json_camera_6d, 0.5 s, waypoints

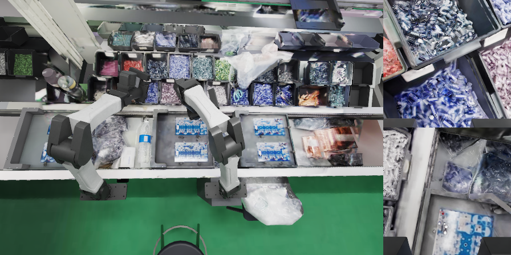R 19 -54 844, 40 24 88, 17 93 -33, 23. L -244 -163 889, 26 -35 90, 90 43 -9, 13. Camera 956, 6 -31 -95
{"right": {"position": [0.019, -0.054, 0.844], "rotation": [0.901, -0.286, -0.326, 0.174, 0.927, -0.333], "gripper": 0.023}, "left": {"position": [-0.244, -0.163, 0.889], "rotation": [0.357, -0.830, -0.429, 0.898, 0.432, -0.087], "gripper": 0.013}}

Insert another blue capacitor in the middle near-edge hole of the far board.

{"right": {"position": [0.019, -0.054, 0.843], "rotation": [0.901, -0.286, -0.326, 0.174, 0.927, -0.332], "gripper": 0.024}, "left": {"position": [-0.243, -0.165, 0.891], "rotation": [0.357, -0.824, -0.440, 0.896, 0.436, -0.090], "gripper": 0.013}}
